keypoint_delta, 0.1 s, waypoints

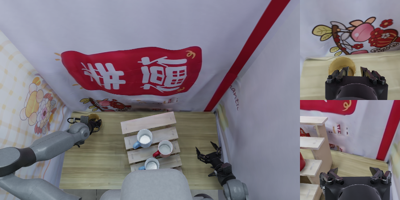R 288 1182 256, -26 57 78, 95 -1 33, 89. L -337 1279 438, 7 83 55, 99 0 -12, 36. Camera 1397, -1 91 41, 100 1 0

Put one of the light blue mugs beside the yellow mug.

L511466492505500500496500501
